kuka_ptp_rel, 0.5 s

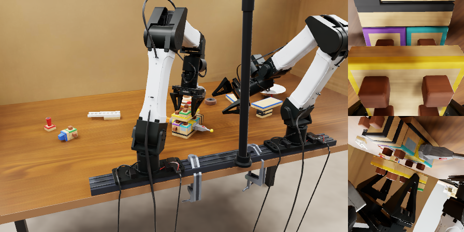R joints 7 67 22 -9 -59 107, 204 -73 116, 17 89 -42, -94 2 -34, 95. L joints -40 113 86 -78 -2 9, 233 51 85, -17 19 -97, -78 -63 2, 63. Camera -722 420 517, 87 -30 -40, -33 -95 -1

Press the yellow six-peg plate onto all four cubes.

R: GRIP(95.8)
L: PTP_REL {A1 0.04, A2 0.43, A3 -0.18, A4 0.50, A5 0.35, A6 0.47}
L: GRIP(23.0)
